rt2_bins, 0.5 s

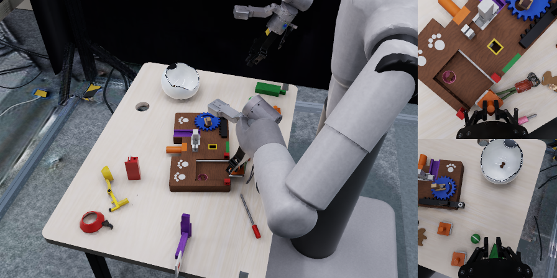R 310 -302 151, 47 17 -87, 34 -94 0, 15. L 275 69 48, 22 -14 -97, -52 -85 1, 14. Camera 167 853 984, 17 -67 -72, -97 -24 0

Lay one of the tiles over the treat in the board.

0 128 128 128 128 128 128 203 155 143 125 128 128 129 218
